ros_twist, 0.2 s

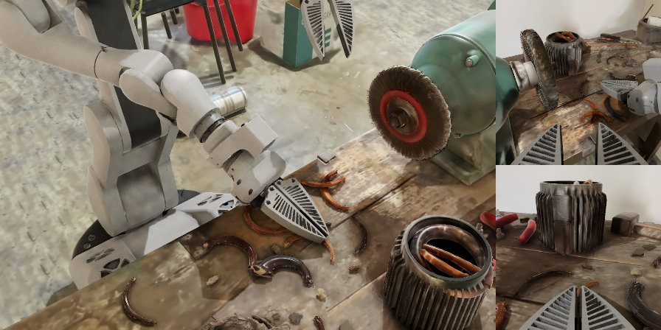R 641 -27 16, 90 22 -37, 24 -97 1, 3. L 430 174 180, 74 -37 -56, -45 -89 0, 39. Base. Camera 1091 -493 770, -59 43 -69, 58 81 0

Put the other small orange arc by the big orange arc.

right_twist: {linear: {x: -0.012, y: 0.022, z: 0.050}, angular: {x: 0.00, y: 0.00, z: 0.02}}
right_gripper: {position: 0.000}
left_twist: {linear: {x: 0.000, y: 0.000, z: 0.000}, angular: {x: 0.00, y: 0.00, z: 0.00}}
left_gripper: {position: 0.040}
cmd_vel: {linear: {x: 0.000, y: 0.000}, angular: {z: 0.00}}
